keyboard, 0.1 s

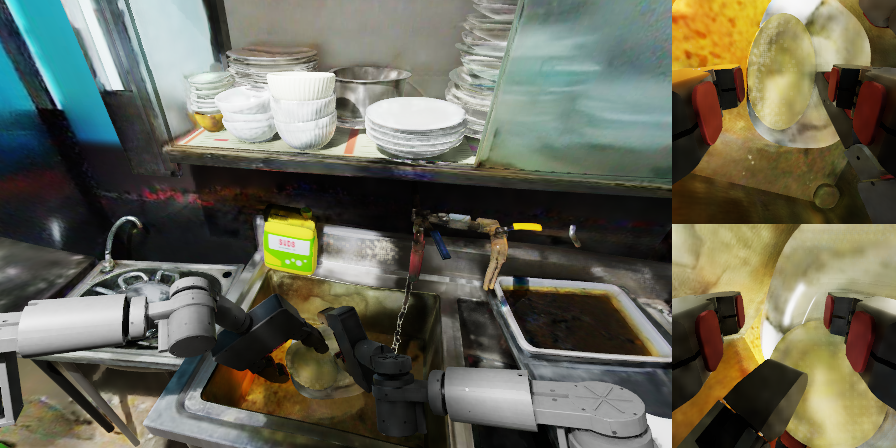R -13 822 579, -23 74 63, 39 67 -64, 106. L -94 804 492, 33 90 28, 84 -42 35, 106. Base. Head 0 35. Camera 876, 0 58 81, 100 0 0

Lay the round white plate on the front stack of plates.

R> a1
